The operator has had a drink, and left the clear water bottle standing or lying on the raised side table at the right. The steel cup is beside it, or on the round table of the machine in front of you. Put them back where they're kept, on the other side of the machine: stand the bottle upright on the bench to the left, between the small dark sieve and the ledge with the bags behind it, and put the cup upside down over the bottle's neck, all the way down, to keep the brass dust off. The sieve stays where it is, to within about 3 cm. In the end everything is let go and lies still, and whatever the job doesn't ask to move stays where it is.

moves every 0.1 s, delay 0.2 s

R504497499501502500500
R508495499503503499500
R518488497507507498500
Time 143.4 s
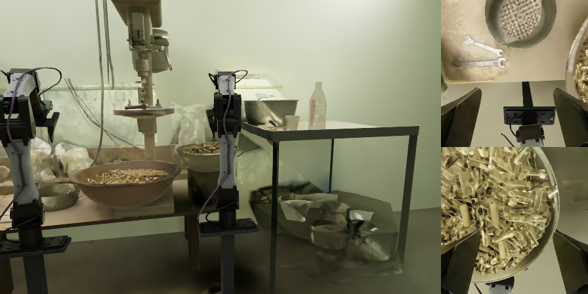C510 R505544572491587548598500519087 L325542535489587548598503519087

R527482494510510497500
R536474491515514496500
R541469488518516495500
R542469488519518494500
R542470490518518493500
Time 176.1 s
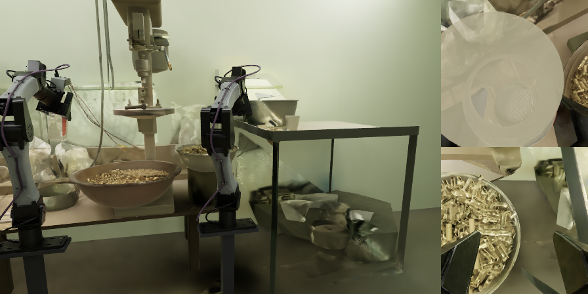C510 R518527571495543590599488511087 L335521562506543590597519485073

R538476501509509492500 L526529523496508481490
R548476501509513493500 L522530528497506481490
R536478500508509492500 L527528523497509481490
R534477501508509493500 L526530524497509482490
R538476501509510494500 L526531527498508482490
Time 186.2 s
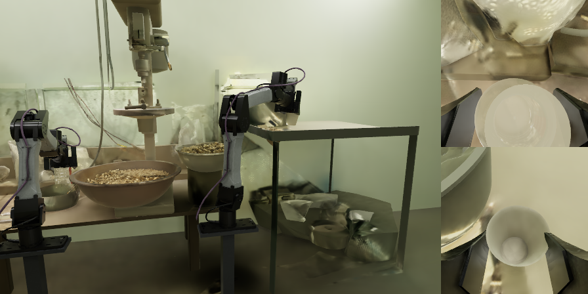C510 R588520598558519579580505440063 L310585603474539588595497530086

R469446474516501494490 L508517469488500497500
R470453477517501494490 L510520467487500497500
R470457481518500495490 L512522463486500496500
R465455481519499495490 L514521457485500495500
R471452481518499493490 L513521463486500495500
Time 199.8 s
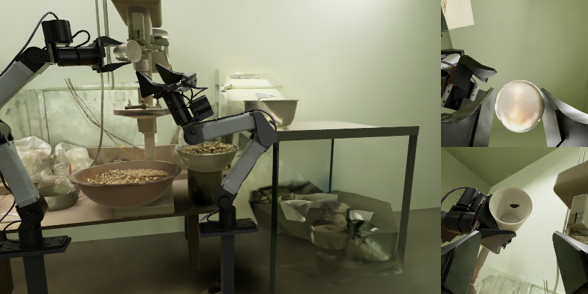C510 R443477494459410486550466580086 L423466502577492563495400494053

R514517504499500504500 L469542511501494523490
R514515505499500503500 L468542509501495522490
R512509504500500504500 L467543509500494523490
R510505503500500503500 L467544509499494523490
R508503502 L472543507498495522490
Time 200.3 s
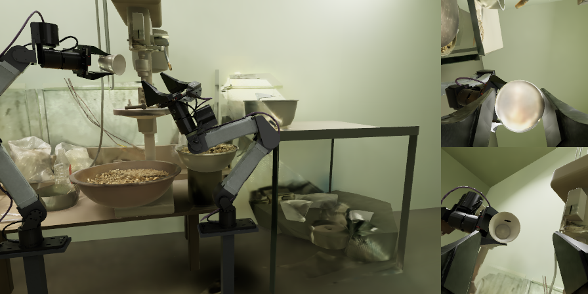C510 R446483495461409487550466580086 L407474510567503574515402491053

R506504501 L474544510497494522490
R505504501 L475546511497494522490
R504504502 L478543511497494520490
R504503502 L478542513496494520490
R504501501 L477540515496494520490
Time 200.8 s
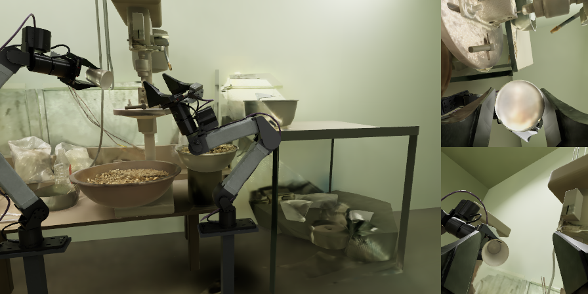C510 R448484495462409486551467579086 L393484515554516583536407495053

R502500500 L479537516496494519490
L480538518496495519490
L480538519496495519490
L478537522496494519490
R498501500 L478535522496495518490
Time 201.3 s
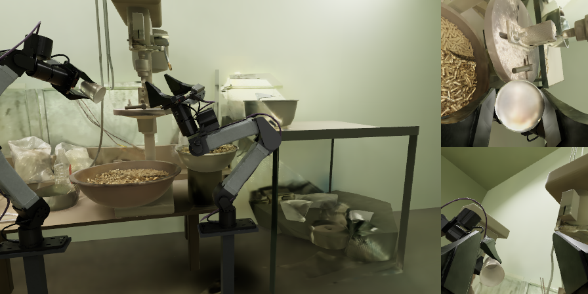C510 R449484496463408487551468580086 L383495523538528588553415503053

R498501500 L478533524496496518490
L477534528496496518490
L486525520498499514490
L486523522499500514490
L484522527499499515490
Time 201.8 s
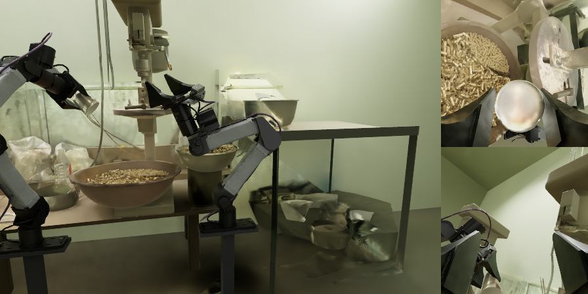C510 R449484496464408487551468580086 L372506531521537590568428514053

L477525533499497516490
L483521528499499513490
L482522528499499514490
L480521529500500515490
L475522531500499517490
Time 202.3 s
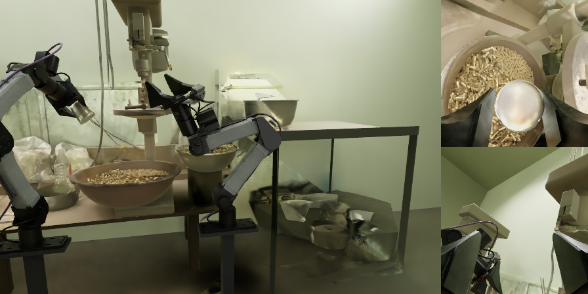C510 R449484496464408487551468580086 L365514541510543590577440520053

L480518526500499514490
L481519528500500515490
L477520530500499516490
L470522534499498518490
L476519529499498515490
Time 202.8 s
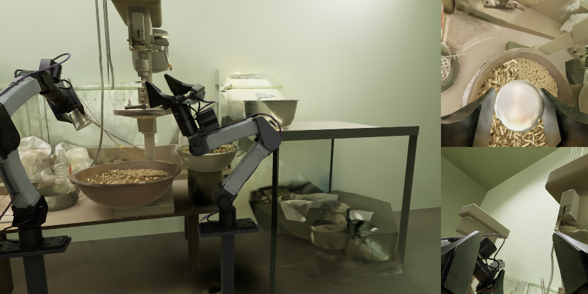C510 R449484496463408487551468580086 L357521550502545589585453522053

L475518529499498516490
L473518530500498517490
L468520535500497520490
L474519529499498516490
L474518530499498517490
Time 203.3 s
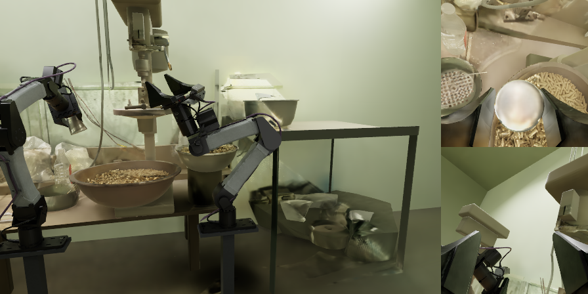C510 R449484496463408487551468580086 L348527560493546589591467524053

L473515529500497516490
L472515530500497517490
L475516527499497515490
L478515523499497513490
L481512519499497512490
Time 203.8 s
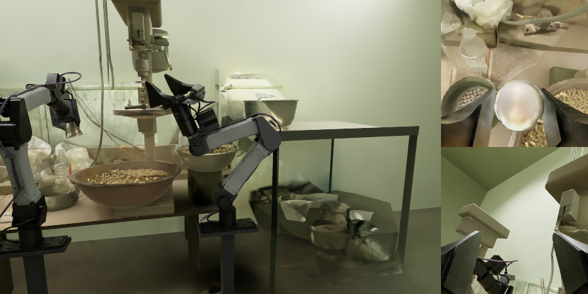C510 R449484496463408487551468580086 L340532570484545588595483526053

L483511516499497510490
L486511514499497509490
L487511513499497508490
L488511512499498507490
L488512511498498507490
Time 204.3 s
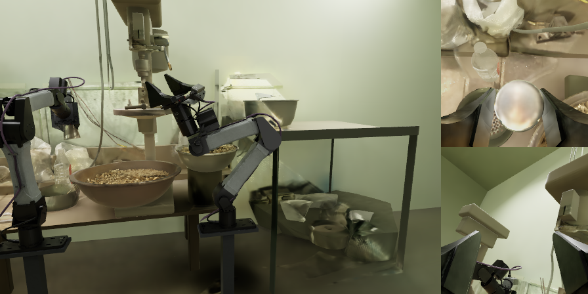C510 R449484496463408487551468580086 L336534576478542588596493527053

L488513511498497506490
L489513509498497506490
L491511507498498505490
L492510505498498504490
L493510504498498503490
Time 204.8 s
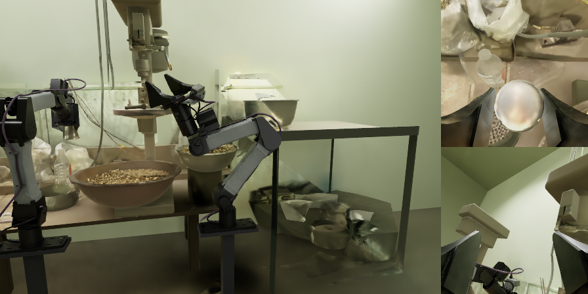C510 R449484496463408487551468580086 L334535579476541588596497528053

L494511504498498503490
L494510504498498503490
L495510503498498502490
L496507501
L498503500
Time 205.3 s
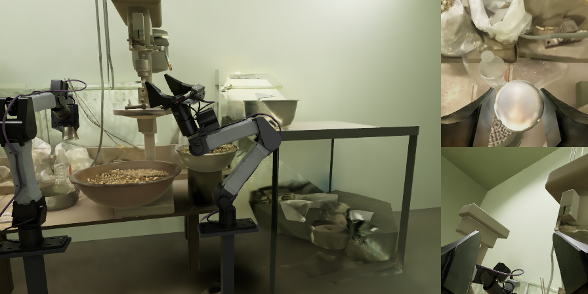C510 R449484496463408487551468580086 L333536580474541588596499529053

hold
hold
hold
hold
L495501505
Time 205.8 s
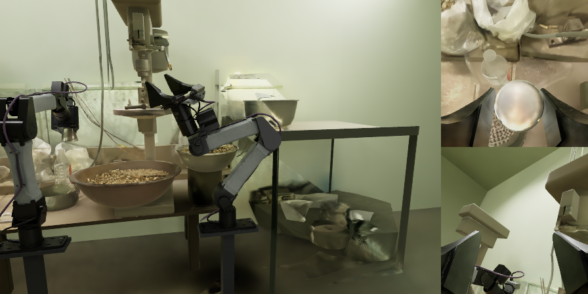C510 R449484496463408487551468580086 L332538580473542587595500530053

L490501510
L480501520
L475498528
L481490526503503499490
L482486527505504498490
L482484528505505498490
L481484529505505498490
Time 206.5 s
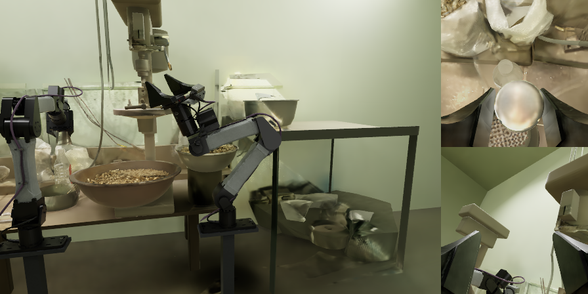C510 R449484496463408487551468580086 L322543586469545584594502534053

L479491530504505499490
L480496529503505498490
L488499524503505499490
L494501517503505499490
L503502509503505499490
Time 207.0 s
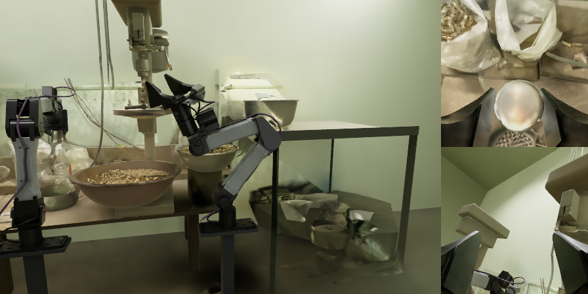C510 R449484496463408487551468580086 L311542596469544584594499534053

L506503507504505499490
L506511505503505499490
L506515503502504499490
L505513502503504499490
L505510502504503500490
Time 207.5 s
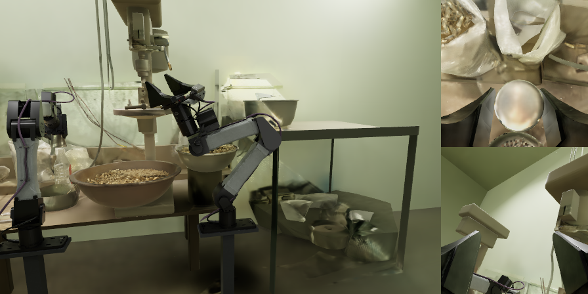C510 R449484496463408487551468580086 L308549600471544585594499533053

L505511501505503500490
L504510500504503501490
L503504499504502501490
L502498498505501501490
L502497498504501501490
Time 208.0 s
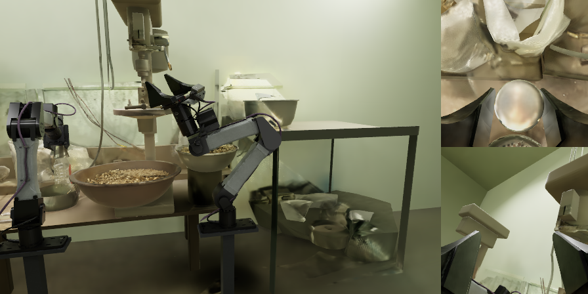C510 R449484496463408487551468580086 L309561601474546585595497531053

L501498496503500501490
L501496496503500501490
L501495496
L500495496
L500496495
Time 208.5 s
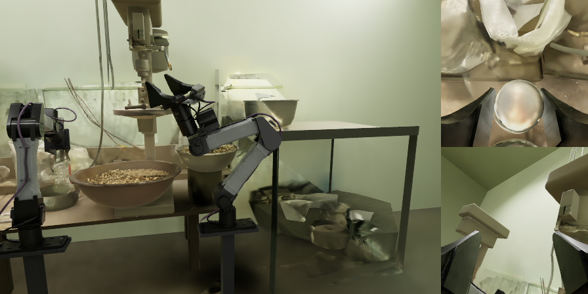C510 R449484496463408487551468580086 L309565601475544586595497530053

L501499495
L501500494
L501500493
L501501493
L501501492
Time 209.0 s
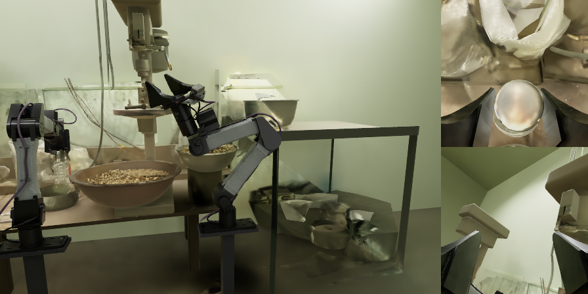C510 R449484496463408487551468580086 L309566602474540588596497529053

L502501492
L501501492
L502501492
L501501493
L501501494
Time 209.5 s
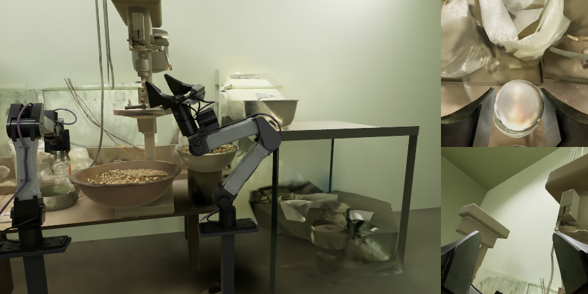C510 R449484496463408487551468580086 L309566602474540588596497529053

L501501495
L500500496
L500500497
hold
hold
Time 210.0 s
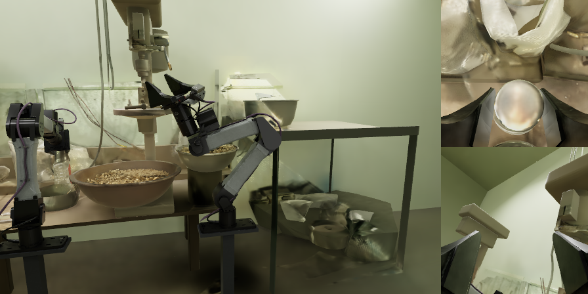C510 R449484496464408487551468580086 L310566601475541587596497529053

hold
hold
hold
L500500500500500500535
L500500500500500500535
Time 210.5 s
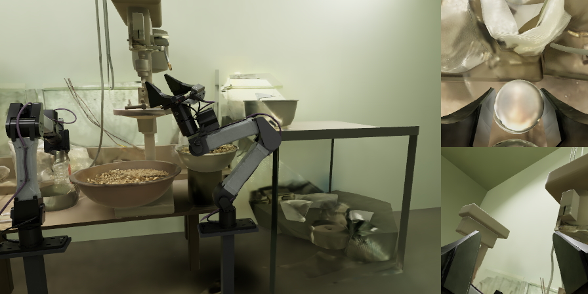C510 R449484496464408487551468580086 L310566600474542587595497530053

L500500501500500500530
L501497502
L502496503
L502496504
L502496503
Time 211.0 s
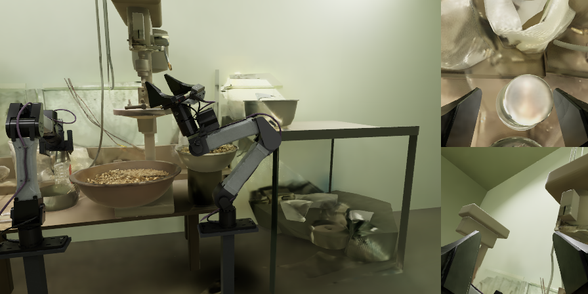C510 R449484496464408487551468580086 L309567599473543586595497531086

L503495501
L504493498
L506489490
L508485482
L509483477
L509485478
L508491481
L507498484
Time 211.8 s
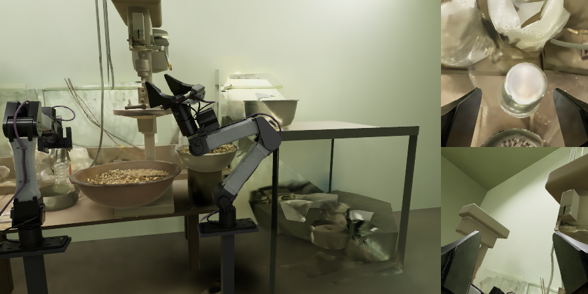C510 R449484496464408487551468580086 L311561594473541587595497531086

L506503487
L505505488
L505503490
L504502490
L504501490
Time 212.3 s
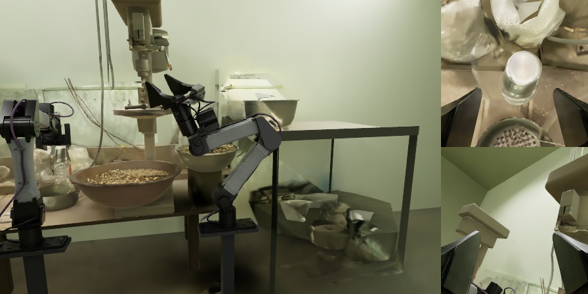C510 R449484496464408487551468580086 L312558589473540587595497531086

L504501490
L503502493
L503504496
L502506498
L502506498
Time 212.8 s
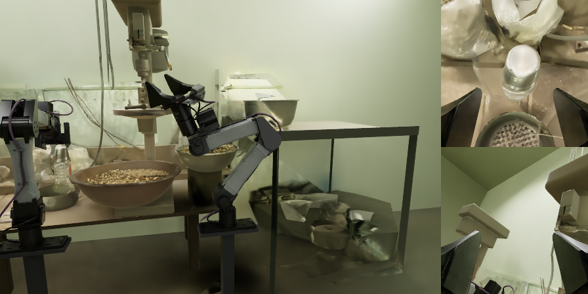C510 R449484496464408487551468580086 L313556586473540588595497531086

L502506498
L502506498
L502505499
L501503499
hold
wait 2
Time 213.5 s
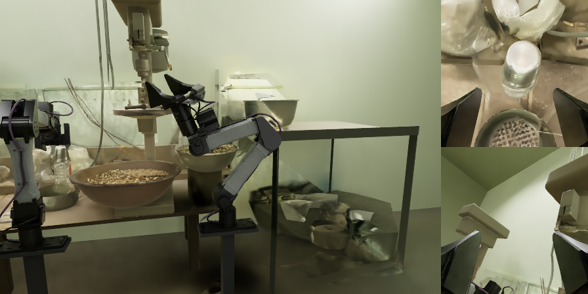C510 R449484496464408487551468580086 L313557586473542587595497531086

hold
hold
hold
hold
hold
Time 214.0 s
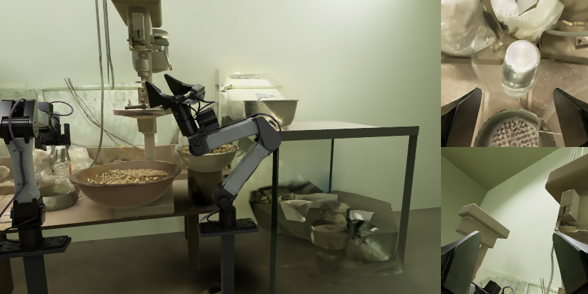C510 R449484496464408487551468580086 L314557586474542587595497530086

hold
hold
hold
hold
hold
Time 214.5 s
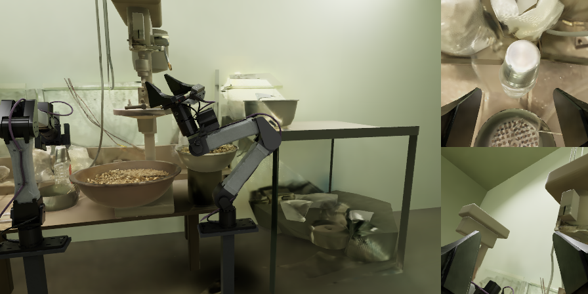C510 R449484496464408487551468580086 L314557586474542587595497530086

hold
hold
hold
hold
hold
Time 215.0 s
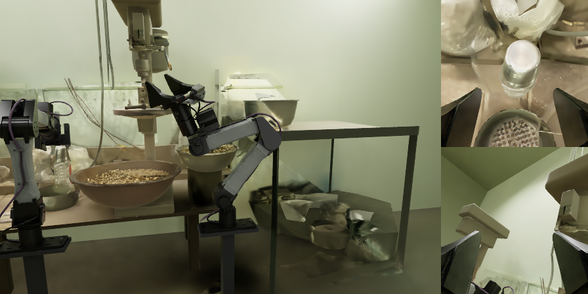C510 R449484496464408487551468580086 L314557586474542587595497530086

done
